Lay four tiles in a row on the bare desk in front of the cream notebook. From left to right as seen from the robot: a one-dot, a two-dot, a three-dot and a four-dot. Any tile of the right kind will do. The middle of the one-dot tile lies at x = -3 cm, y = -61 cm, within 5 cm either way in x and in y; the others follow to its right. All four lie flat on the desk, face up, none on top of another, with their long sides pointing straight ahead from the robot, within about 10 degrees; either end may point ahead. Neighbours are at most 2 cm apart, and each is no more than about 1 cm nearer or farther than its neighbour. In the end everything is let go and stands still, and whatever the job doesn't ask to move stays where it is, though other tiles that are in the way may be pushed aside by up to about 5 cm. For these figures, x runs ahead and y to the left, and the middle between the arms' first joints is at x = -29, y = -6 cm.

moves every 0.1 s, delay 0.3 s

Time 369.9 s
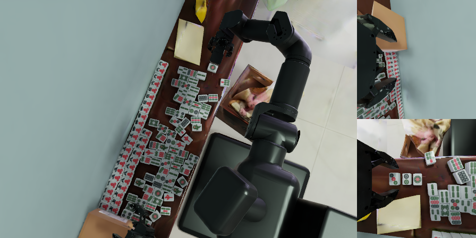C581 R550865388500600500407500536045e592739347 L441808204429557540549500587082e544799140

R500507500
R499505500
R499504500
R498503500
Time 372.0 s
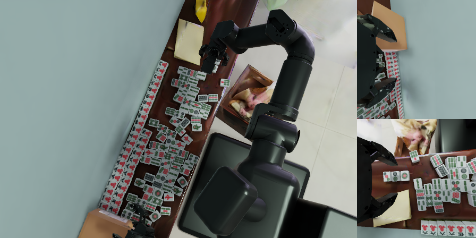C581 R540859374500600501409500542065e591730348 L441808204429557540549500587082e544799140

R477500466499503501500
R486500477
R485499478499501501500
R483499475500503500500
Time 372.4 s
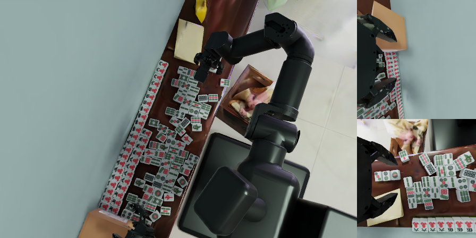C581 R534859364500600501411500545065e591733348 L441808204429557540549500587082e544799140

R478500466499503500500
R485500478
R484499479500502501500
R482499476501503501500
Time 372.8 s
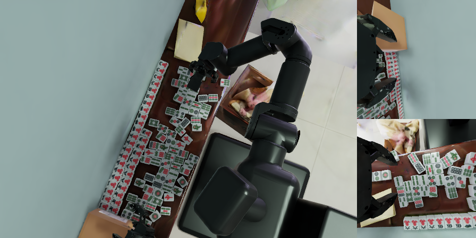C581 R528859354501600500413501549065e591739347 L441808204429557540549500587082e544799140

R478500464499502501500
R486499478
R486500477499502500500
R483500475500503500500
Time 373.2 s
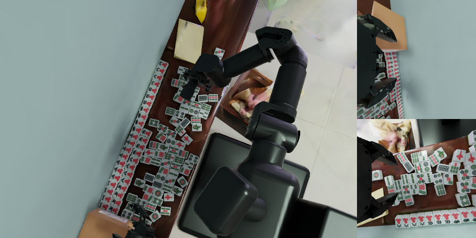C581 R521859345500600501414500552065e590748345 L441808204429557540549500587082e544799140

R479501465498503501500
R487500479
R487501479500502500500
R485502476501503500500
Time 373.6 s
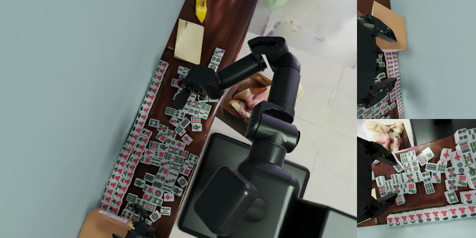C581 R514859335500600500416500555065e587759343 L441808204429557540549500587082e544799140

R484504469
R488503478499502500500
R491506485
R493509490
